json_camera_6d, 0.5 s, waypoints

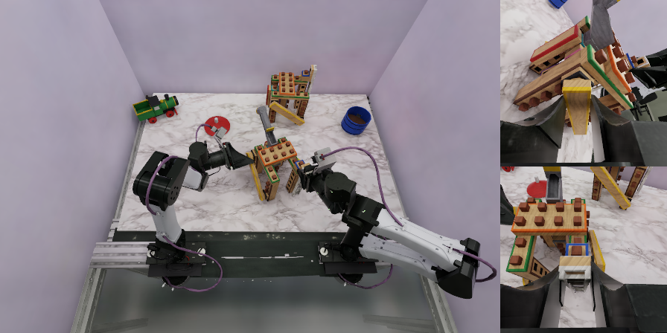R 181 10 834, -36 -66 66, 93 -31 19, 31. L -5 -27 931, 93 -30 20, 24 10 -97, 31. Camera 939, 2 -48 -87
{"right": {"position": [0.181, 0.010, 0.834], "rotation": [-0.082, -0.683, -0.725, 0.931, -0.313, 0.189], "gripper": 0.031}, "left": {"position": [-0.005, -0.027, 0.931], "rotation": [-0.270, -0.948, -0.167, 0.237, 0.103, -0.966], "gripper": 0.031}}

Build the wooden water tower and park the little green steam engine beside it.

{"right": {"position": [0.181, 0.009, 0.833], "rotation": [-0.082, -0.683, -0.725, 0.931, -0.313, 0.189], "gripper": 0.065}, "left": {"position": [-0.004, -0.027, 0.931], "rotation": [-0.269, -0.948, -0.168, 0.236, 0.104, -0.966], "gripper": 0.000}}
